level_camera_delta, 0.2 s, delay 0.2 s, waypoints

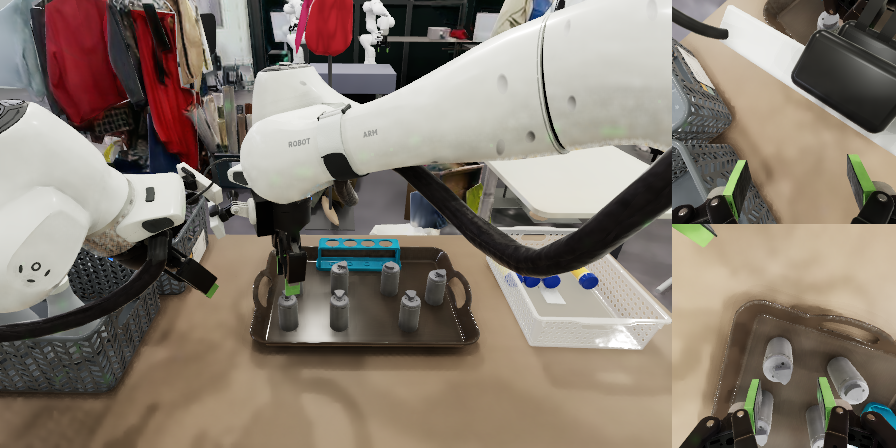R -81 433 547, -4 100 -1, -33 -1 94, 54. L -225 390 496, 21 85 48, 84 9 -53, 85. Camera 532, 0 51 86, 100 0 0

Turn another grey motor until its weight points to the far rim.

R500501533502500495499
